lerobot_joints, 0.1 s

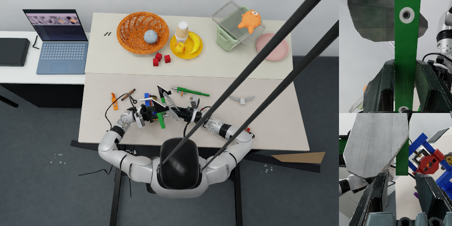R joints -57 -55 77 -4 112 -11 41, 272 24 138, 19 97 13, 70 -4 -71, 31. L joints -44 64 -55 9 -54 -70 -41, 242 64 213, 4 -93 36, -69 -29 -66, 20. Camera -37 39 1046, 31 0 -95, 1 -100 1
{"right_j1.pos": -56.7, "right_j2.pos": -55.0, "right_j3.pos": 77.2, "right_j4.pos": -4.5, "right_j5.pos": 112.2, "right_j6.pos": -10.8, "right_j7.pos": 40.9, "right_grip.pos": 38, "left_j1.pos": -43.7, "left_j2.pos": 63.9, "left_j3.pos": -54.8, "left_j4.pos": 9.4, "left_j5.pos": -53.7, "left_j6.pos": -69.6, "left_j7.pos": -41.4, "left_grip.pos": 24}

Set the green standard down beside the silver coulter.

{"right_j1.pos": -55.9, "right_j2.pos": -53.5, "right_j3.pos": 75.3, "right_j4.pos": -3.5, "right_j5.pos": 111.4, "right_j6.pos": -9.9, "right_j7.pos": 40.3, "right_grip.pos": 39, "left_j1.pos": -43.7, "left_j2.pos": 63.9, "left_j3.pos": -54.8, "left_j4.pos": 9.3, "left_j5.pos": -53.8, "left_j6.pos": -69.6, "left_j7.pos": -41.4, "left_grip.pos": 0}
